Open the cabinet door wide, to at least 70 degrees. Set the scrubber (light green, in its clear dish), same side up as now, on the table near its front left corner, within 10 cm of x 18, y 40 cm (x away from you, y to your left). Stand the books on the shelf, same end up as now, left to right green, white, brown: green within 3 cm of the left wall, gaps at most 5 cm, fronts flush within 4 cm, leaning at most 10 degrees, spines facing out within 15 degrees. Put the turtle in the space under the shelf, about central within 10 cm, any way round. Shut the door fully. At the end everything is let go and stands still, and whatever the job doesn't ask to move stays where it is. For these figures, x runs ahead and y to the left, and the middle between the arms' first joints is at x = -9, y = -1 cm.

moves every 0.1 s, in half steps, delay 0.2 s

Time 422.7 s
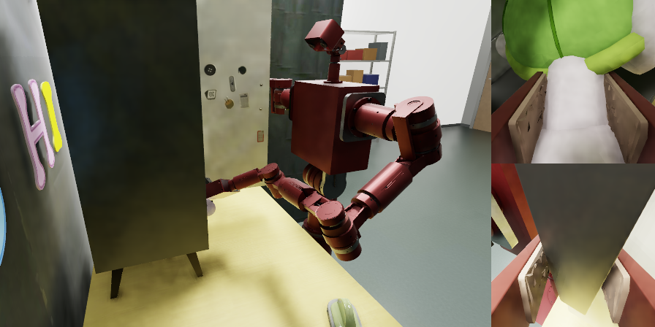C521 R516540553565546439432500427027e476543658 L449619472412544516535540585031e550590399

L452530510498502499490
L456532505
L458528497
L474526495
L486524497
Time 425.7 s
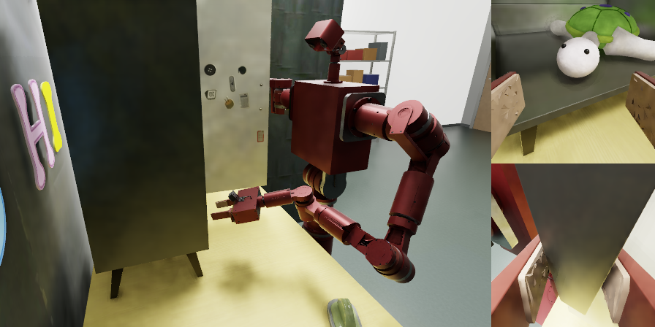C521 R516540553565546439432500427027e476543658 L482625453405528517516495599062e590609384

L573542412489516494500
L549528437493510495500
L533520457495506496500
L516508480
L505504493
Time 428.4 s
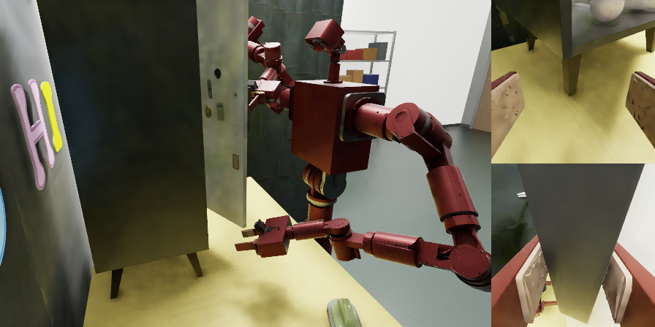C521 R493539463451534420414500552028e498489584 L496633436409533525526500597062e613599367

R421502443500540500490
R440502461500530500490
R460504475500520500490e502538454
R472504483500514500490e493534468
R476504489500510500490
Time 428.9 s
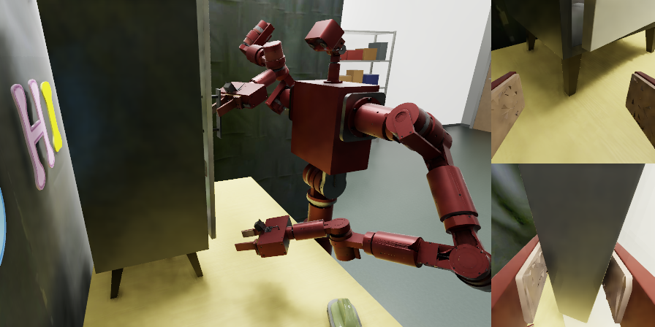C521 R476539452431534436432499573029e504495565 L496633436409533525526500597062e613599367

R479502492500508500490
R484502492501508498490
R493502495e495518490
Re491512497
hold
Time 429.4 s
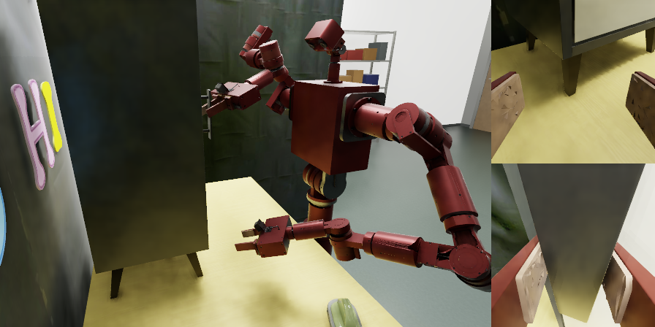C521 R472539450426535442438500578029e504500560 L496633436409533525526500597062e613599367

hold
hold
R500500500500500500516
R500500500500500500516
R500502500502498501508
hold
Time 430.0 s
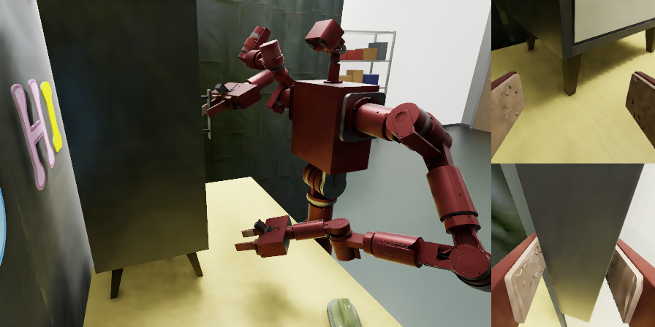C521 R472539450427535442438502579045e504501560 L496633436409533525526500597062e613599367

hold
hold
R513494511
R528486523
R546476538
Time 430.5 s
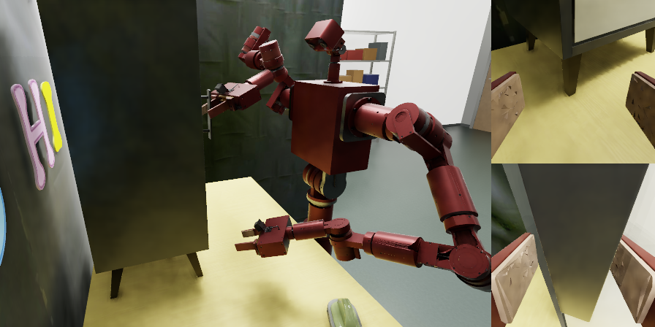C521 R474539452427535441437500578045e504499561 L496633436409533525526500597062e613599367

R559470547
R548474539e505480517
R533482527e499492508
R517492513
R505498504
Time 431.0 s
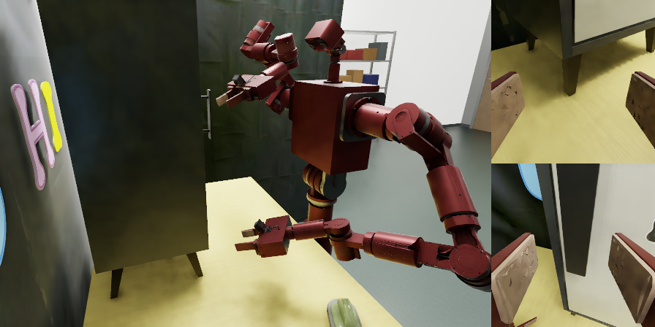C521 R485534461427536442438500578045e506494565 L496633436409533525526500597062e613599367

hold
hold
hold
hold
hold
